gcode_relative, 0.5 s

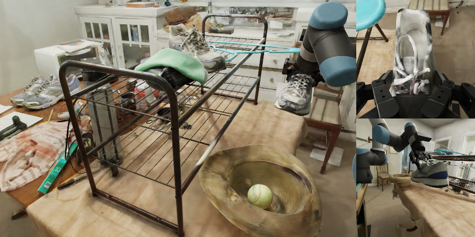R 338 -362 234, 12 -59 -80, -99 -9 -9, 68. Camera 279 522 553, 47 -73 -50, -85 -52 -3

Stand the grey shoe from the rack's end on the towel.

G91 G1 X37.5 Y27.1 Z-84.1 A3.9 B-3.4 C0.4 S28.1
